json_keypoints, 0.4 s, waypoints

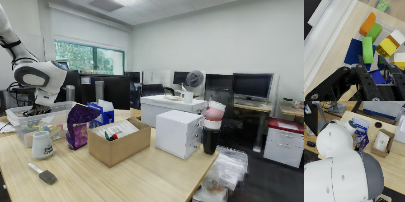R 383 297 83, -22 46 -86, 91 41 -2, 29. Camera 138 -597 360, 81 56 -19, 57 -82 3
{"arm": {"points": [409.9, 242.2, 186.7, 360.9, 287.5, 83.9, 405.7, 307.4, 83.1]}}

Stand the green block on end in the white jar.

{"arm": {"points": [405.3, 247.0, 177.4, 357.0, 290.8, 73.7, 401.4, 311.8, 73.5]}}
